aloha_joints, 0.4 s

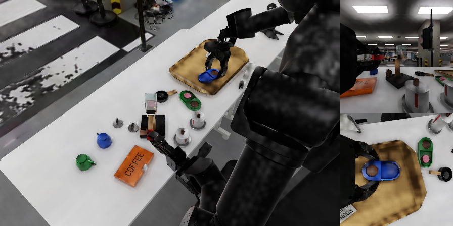R joints -45 -51 73 -59 -12 12 47, 434 -382 10, 8 25 -97, 95 -30 0, 72. L joints -1 40 -66 -94 -36 44 53, 371 185 130, 99 -13 1, 1 -1 -100, 16. Camera 5 535 918, 38 -48 -79, -78 -62 0
[-0.010, 0.703, -1.157, -1.644, -0.636, 0.762, 0.933, 0.17, -0.788, -0.885, 1.268, -1.038, -0.213, 0.203, 0.826, 0.74]

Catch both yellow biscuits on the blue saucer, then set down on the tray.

[-0.010, 0.703, -1.157, -1.644, -0.636, 0.762, 0.933, 0.14, -0.812, -0.948, 1.261, -1.220, -0.226, 0.331, 0.838, 0.32]
